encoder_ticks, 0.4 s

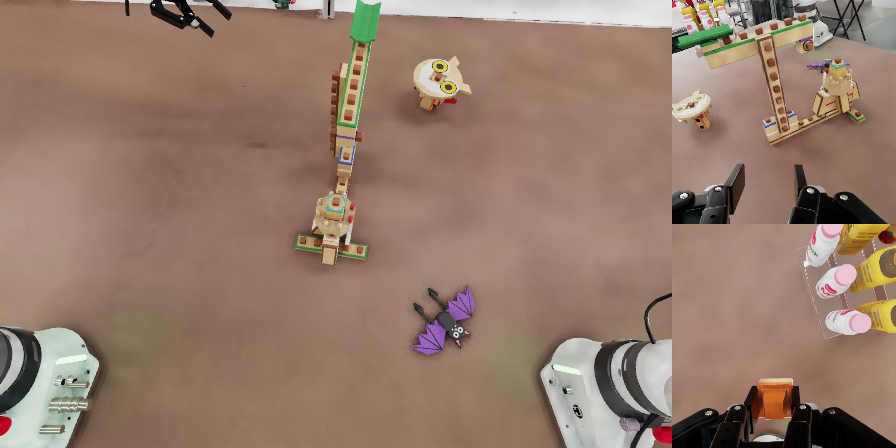R joints 19 -36 -41 -117 -22 88 12, 328 -785 452, 0 1 -100, -47 -88 -1, 31. L joints 19 47 -43 -76 -27 98 120, 615 222 277, -40 -75 -52, -82 55 -16, 46. Camera 5 1 790, 37 -2 -93, 2 -100 3
2260,1637,1578,713,1793,3051,2187,31,2268,2587,1563,1187,1746,3159,3410,46

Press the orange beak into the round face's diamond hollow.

2271,1644,1592,686,1802,3079,2219,0,2268,2587,1563,1187,1746,3159,3410,46
